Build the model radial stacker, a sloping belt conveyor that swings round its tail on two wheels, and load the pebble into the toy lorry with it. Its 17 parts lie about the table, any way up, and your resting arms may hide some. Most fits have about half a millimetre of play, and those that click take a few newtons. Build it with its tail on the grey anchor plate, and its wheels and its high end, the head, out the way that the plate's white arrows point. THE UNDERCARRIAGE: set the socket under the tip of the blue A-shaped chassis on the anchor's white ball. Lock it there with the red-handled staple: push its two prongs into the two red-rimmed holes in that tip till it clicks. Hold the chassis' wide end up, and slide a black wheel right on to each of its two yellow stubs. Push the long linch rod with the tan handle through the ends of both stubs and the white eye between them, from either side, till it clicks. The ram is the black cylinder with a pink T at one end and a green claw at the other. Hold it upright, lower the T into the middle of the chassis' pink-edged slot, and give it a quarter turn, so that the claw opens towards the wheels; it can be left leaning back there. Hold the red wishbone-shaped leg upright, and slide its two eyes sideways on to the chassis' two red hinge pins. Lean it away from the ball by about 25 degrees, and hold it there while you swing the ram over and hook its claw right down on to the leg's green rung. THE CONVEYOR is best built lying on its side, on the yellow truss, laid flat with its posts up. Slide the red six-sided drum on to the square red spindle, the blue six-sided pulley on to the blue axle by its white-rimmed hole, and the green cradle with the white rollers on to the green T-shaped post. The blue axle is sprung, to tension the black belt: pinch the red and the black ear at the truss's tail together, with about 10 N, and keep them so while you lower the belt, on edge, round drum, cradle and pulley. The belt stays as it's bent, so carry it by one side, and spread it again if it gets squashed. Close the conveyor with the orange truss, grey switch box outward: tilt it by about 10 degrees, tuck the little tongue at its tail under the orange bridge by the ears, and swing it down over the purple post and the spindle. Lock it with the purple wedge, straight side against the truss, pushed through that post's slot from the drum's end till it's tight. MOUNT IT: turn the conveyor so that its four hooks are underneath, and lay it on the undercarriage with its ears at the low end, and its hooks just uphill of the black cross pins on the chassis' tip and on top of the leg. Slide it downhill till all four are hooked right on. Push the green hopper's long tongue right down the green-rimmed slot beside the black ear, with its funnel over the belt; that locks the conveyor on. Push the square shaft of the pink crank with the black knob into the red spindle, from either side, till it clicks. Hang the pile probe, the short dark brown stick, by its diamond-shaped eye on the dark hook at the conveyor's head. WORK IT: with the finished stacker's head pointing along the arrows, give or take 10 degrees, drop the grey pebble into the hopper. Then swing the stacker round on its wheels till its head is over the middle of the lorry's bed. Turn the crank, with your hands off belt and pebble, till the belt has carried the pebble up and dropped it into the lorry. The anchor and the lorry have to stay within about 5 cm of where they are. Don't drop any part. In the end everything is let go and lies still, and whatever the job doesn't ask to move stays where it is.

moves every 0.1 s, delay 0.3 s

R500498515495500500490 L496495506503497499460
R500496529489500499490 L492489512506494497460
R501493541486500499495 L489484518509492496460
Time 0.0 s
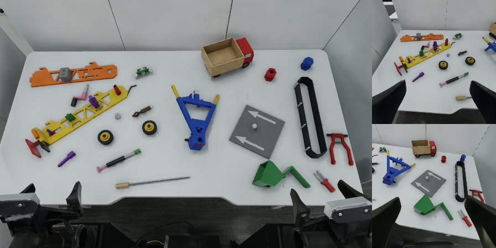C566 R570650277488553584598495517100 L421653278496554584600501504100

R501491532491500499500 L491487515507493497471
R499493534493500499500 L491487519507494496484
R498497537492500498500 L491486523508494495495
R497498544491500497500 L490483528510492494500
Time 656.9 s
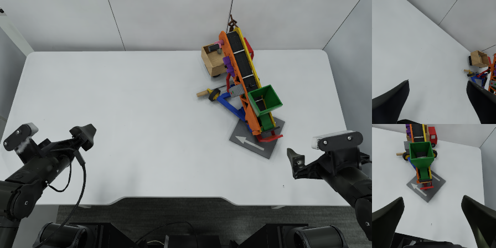C566 R570648299489571569598494521089 L433646304513566574581450531090

L496508489496500502500
L497506492497500501500
L498505494497500501500
L499504496
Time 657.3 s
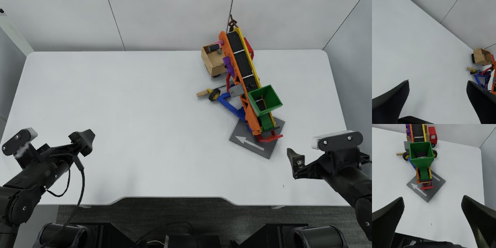C566 R570648299489571569598494521089 L432648301513568572582452531090

L499504496
L499504497
L499503497
L499503497
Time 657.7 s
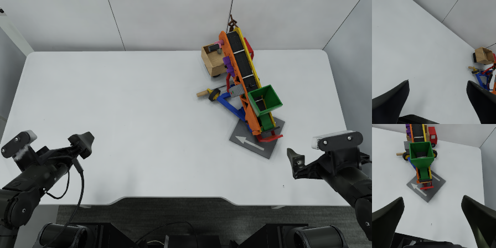C566 R570648299489571569598494521089 L432648300512568572582452531090

L499502498
hold
hold
hold
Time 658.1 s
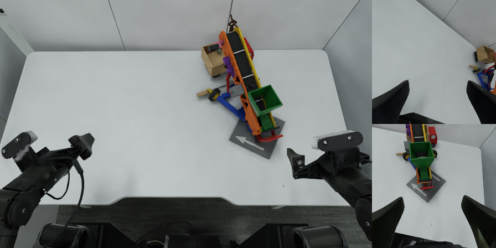C566 R570648299489571569598494521089 L432649300512570571582453532090

hold
hold
hold
hold
hold
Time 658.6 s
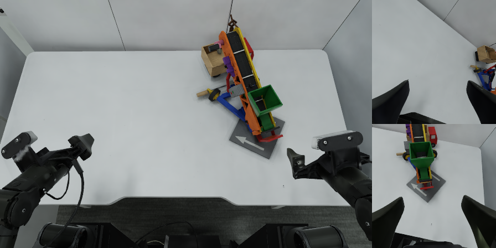C566 R570648299489571569598494521089 L431649300511570570583454532090

hold
hold
hold
hold
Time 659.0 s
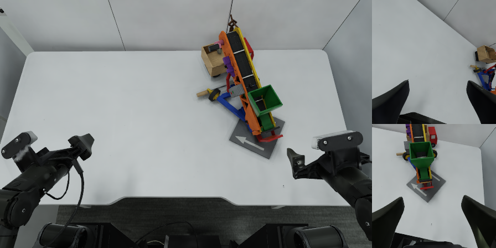C566 R570648299489571569598494521089 L431649300512570570582454532090

hold
hold
